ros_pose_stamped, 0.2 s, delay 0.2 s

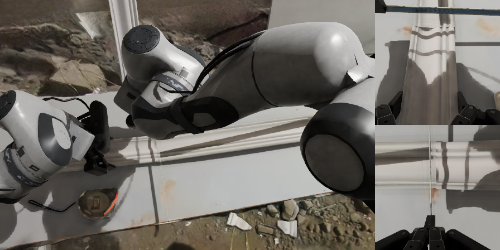R 580 10 77, 10 0 -99, 4 100 0, 2. L 506 142 36, 2 -42 -91, -100 3 -4, 78. Camera 72 19 963, 46 -9 -88, -19 -98 0
right_pose: {position: {x: 0.5797, y: 0.0098, z: 0.0770}, orientation: {x: 0.020, y: 0.998, z: 0.000, w: 0.053}}
right_gripper: {position: 0.0016}
left_pose: {position: {x: 0.5060, y: 0.1418, z: 0.0358}, orientation: {x: 0.678, y: -0.702, z: 0.164, w: 0.142}}
left_gripper: {position: 0.0781}

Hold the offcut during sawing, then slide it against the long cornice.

right_pose: {position: {x: 0.5895, y: -0.0508, z: 0.0782}, orientation: {x: 0.123, y: 0.989, z: 0.048, w: 0.060}}
right_gripper: {position: 0.0005}
left_pose: {position: {x: 0.5059, y: 0.1419, z: 0.0320}, orientation: {x: 0.678, y: -0.702, z: 0.165, w: 0.143}}
left_gripper: {position: 0.0379}
